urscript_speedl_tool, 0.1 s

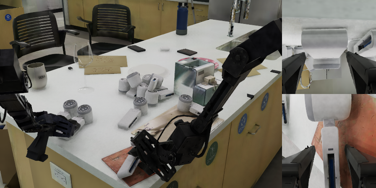R -16 539 717, -47 53 71, 60 78 -19, 41. L -246 545 916, 34 54 77, -90 -4 43, 57. Camera 577, 0 42 91, 100 0 0

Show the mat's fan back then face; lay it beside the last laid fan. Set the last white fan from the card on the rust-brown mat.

speedl(in_tool([0.003, 0.005, 0.003, 0.00, 0.00, 0.00]), a=5) # right
rq_move(86) # right
speedl(in_tool([0.000, 0.000, 0.000, 0.00, 0.00, 0.00]), a=5) # left
rq_move(19) # left
